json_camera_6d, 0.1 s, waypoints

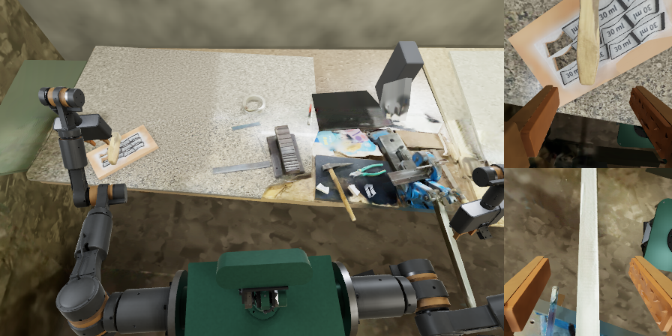R 687 213 890, 8 72 69, -97 23 -13, 48. L -561 -94 1014, 0 37 93, 100 -9 4, 44. Camera 996, 0 -48 -88
{"right": {"position": [0.687, 0.213, 0.890], "rotation": [0.247, 0.653, -0.716, -0.965, 0.228, -0.125], "gripper": 0.048}, "left": {"position": [-0.561, -0.094, 1.014], "rotation": [-0.100, -0.925, 0.366, 0.995, -0.092, 0.039], "gripper": 0.044}}

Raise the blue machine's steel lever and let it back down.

{"done": true}
